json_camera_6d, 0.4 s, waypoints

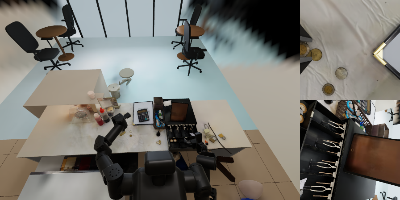R 351 331 1130, -26 -26 93, 95 -25 19, 107. L -283 308 1299, 7 68 73, 70 49 -52, 25. Camera 1243, 0 -64 -77
{"right": {"position": [0.351, 0.331, 1.130], "rotation": [-0.179, -0.932, -0.315, 0.949, -0.248, 0.194], "gripper": 0.107}, "left": {"position": [-0.283, 0.308, 1.299], "rotation": [0.712, -0.542, 0.446, 0.699, 0.487, -0.524], "gripper": 0.025}}

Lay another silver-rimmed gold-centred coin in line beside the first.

{"right": {"position": [0.351, 0.331, 1.130], "rotation": [-0.179, -0.932, -0.315, 0.949, -0.248, 0.194], "gripper": 0.107}, "left": {"position": [-0.211, 0.335, 1.291], "rotation": [0.943, -0.260, 0.208, 0.333, 0.700, -0.632], "gripper": 0.020}}
